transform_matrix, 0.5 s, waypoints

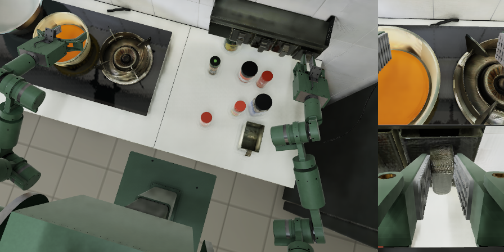R 744 -390 249, 83 -1 -56, -1 -100 1, 21. L 619 416 258, 76 -1 -65, 1 -100 3, 85. Base. Camera 275 -100 1135, 15 4 -99, 27 -96 0
right matrix: 0.557 -0.013 0.831 0.744 -0.003 -1.000 -0.014 -0.390 0.831 0.005 -0.557 0.249; gripper: 0.021
left matrix: 0.651 0.007 0.759 0.619 0.024 -1.000 -0.011 0.416 0.759 0.025 -0.651 0.258; gripper: 0.085
base: 0.000 0.000 0.000

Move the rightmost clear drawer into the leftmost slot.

right matrix: 0.556 -0.014 0.831 0.614 -0.004 -1.000 -0.015 -0.388 0.831 0.005 -0.556 0.252; gripper: 0.009
left matrix: 0.651 0.008 0.759 0.619 0.024 -1.000 -0.011 0.416 0.759 0.026 -0.651 0.258
